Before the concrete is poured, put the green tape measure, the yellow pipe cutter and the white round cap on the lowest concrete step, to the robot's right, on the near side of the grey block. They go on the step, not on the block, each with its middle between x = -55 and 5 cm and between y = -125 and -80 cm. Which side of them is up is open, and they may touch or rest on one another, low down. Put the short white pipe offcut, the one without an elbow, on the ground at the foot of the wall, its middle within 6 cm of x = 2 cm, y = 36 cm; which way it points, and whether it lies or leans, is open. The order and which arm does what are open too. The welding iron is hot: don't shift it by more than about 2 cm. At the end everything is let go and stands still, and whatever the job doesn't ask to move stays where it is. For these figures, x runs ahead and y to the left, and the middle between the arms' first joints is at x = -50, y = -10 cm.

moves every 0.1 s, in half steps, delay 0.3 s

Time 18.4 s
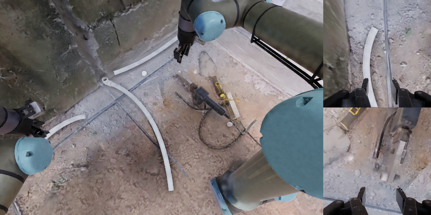C567 R524640378500600500440500420055 L385645291488598513560518422042

R353574521498516499500
R359588521498516499500
R399604514498510499500
R428604509500506500500
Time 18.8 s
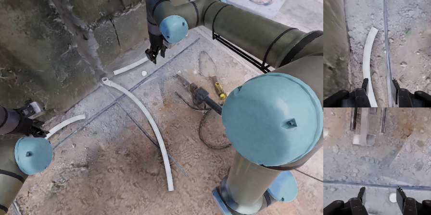C567 R495648382500600500431500428055 L385645291488598513560518422042

R470586503
R485564502
R498532499
R501516498
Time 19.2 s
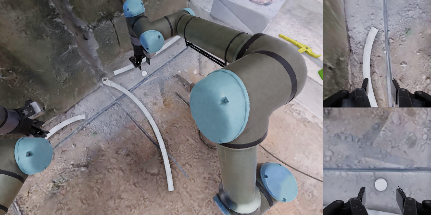C567 R478665384500600500426500432055 L385645291488598513560518422042

hold
hold
hold
hold
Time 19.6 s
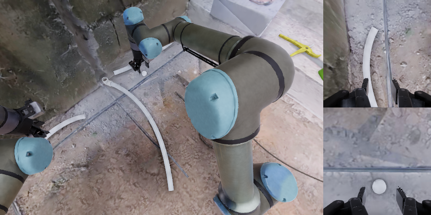C567 R477671384501600500426500432055 L385645291488598513560518422042

R499516502
R499530504
R499542504
R499542504
R499536502
R501530503
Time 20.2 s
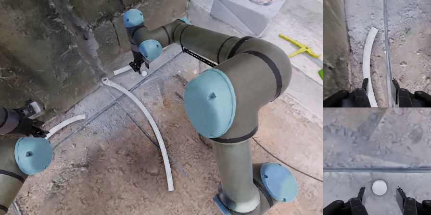C567 R477674385500600500426500432055 L385645291488598513560518422042

R502516501500500500460
R502508501500500500460
R502502501500500500460
R500502500500500500465
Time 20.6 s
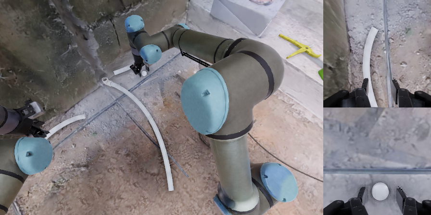C567 R477680385500600500426500432054 L385645291488598513560518422042

R499500502500500500472
R500500500500500500472
R500476500500500500472
R500454500
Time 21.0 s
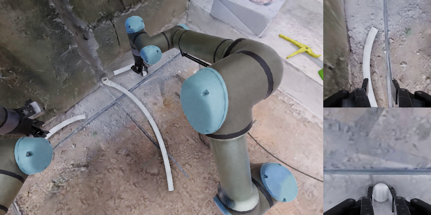C567 R477680385500600500426500433029 L385645291488598513560518422042

R504400501
R510366501
R532342499
R551344499
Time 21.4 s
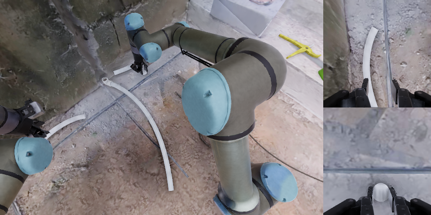C567 R477675385501600500426500433029 L385645291488598513560518422042

R583356497
R602366496
R628392494
R638408493
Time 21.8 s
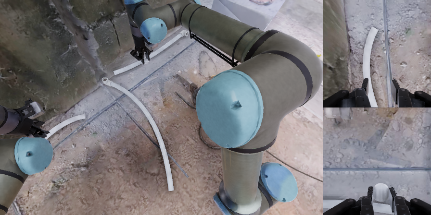C567 R483649385501600500426500433029 L385645291488598513560518422042

R652434491
R655444492
R662462492
R664470491
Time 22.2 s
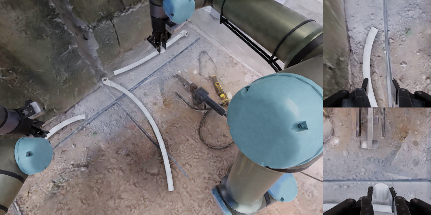C567 R506630384501600500426500433029 L385645291488598513560518422042

R665482489
R664488491
R666494493
R666496491
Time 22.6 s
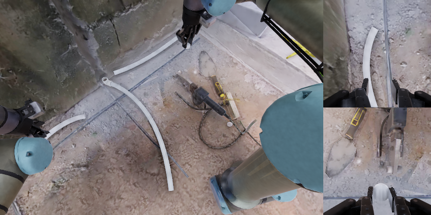C567 R535624383501600500426500433029 L385645291488598513560518422042

R666498493
R666498493
R666498498
R666498500
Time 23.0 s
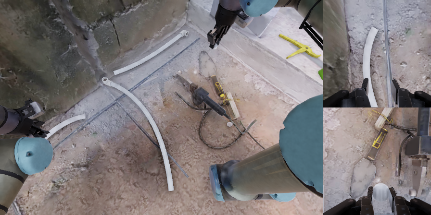C567 R565623381501600500426500433029 L385645291488598513560518422042

R666498506
R665500508
R665500514
R665500521
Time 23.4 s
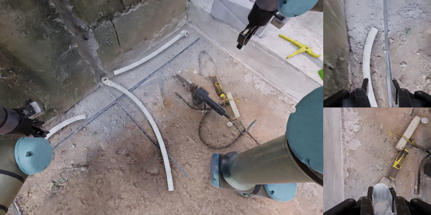C567 R595623381500600500426500433029 L385645291488598513560518422042

R664500531
R662502538
R647526540
R634546540
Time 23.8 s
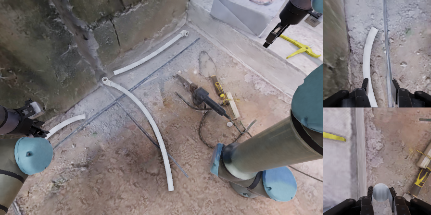C567 R625622383500600500426500433029 L385645291488598513560518422042

R586564525
R550564516
R511552504
R505538504
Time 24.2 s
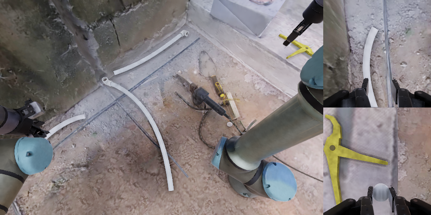C567 R650627390500600500426500433029 L385645291488598513560518422042

R500518500500500500520
R500510500500500500520
R500502500500500500520
R500500500500500500512
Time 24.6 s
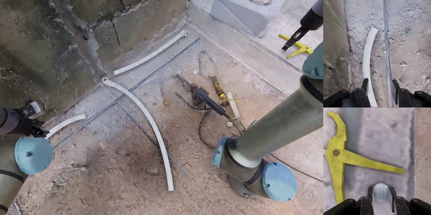C567 R654636391501600500426500433029 L385645291488598513560518422042

hold
hold
R500482500
R500466500
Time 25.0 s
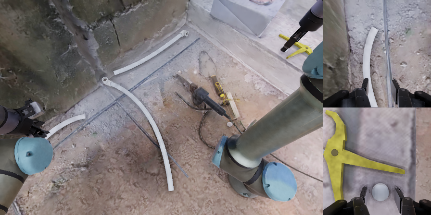C567 R654636391501600500426500433049 L385645291488598513560518422042

R499428502
R499404502
R499388502
R500390500
R500416500
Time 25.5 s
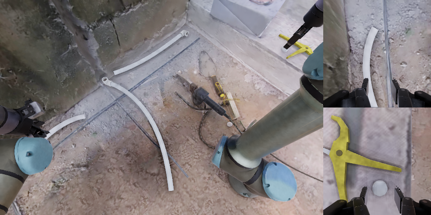C567 R654629391500600500426500433049 L385645291488598513560518422042

R500436500
R500472500
R500484500
hold
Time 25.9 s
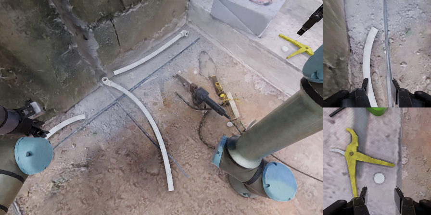C567 R654612391500600500426500433049 L385645291488598513560518422042

hold
hold
hold
hold
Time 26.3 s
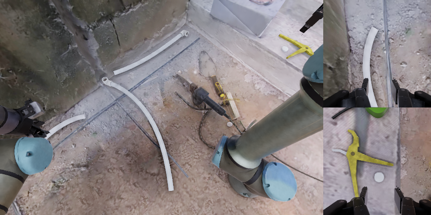C567 R654609391500600500426500433049 L385645291488598513560518422042

hold
hold
hold
hold
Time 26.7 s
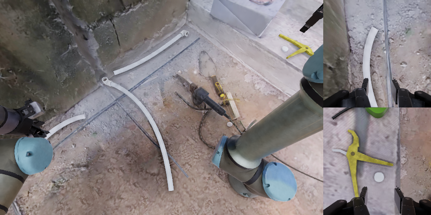C567 R654609391500600500426500433049 L385645291488598513560518422042

hold
hold
hold
hold
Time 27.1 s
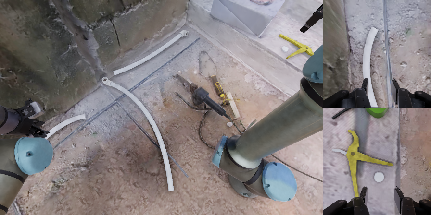C567 R654609391500600500426500433049 L385645291488598513560518422042

done
